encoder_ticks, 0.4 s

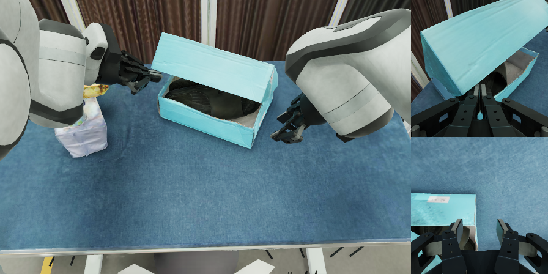R joints 14 -3 -8 -149 51 147 26, 455 -149 161, 14 44 -88, -95 31 0, 46. L joints -25 9 30 -136 -86 126 90, 555 162 199, 38 -73 -57, -89 -45 -2, 1. Camera 3 -7 821, 53 4 -85, 8 -100 0
2213,2017,1954,356,2632,3724,2339,46,1768,2151,2392,506,1069,3484,3075,1

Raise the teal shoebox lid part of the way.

2213,2017,1954,356,2632,3724,2339,46,1808,2251,2403,676,1201,3317,3027,0
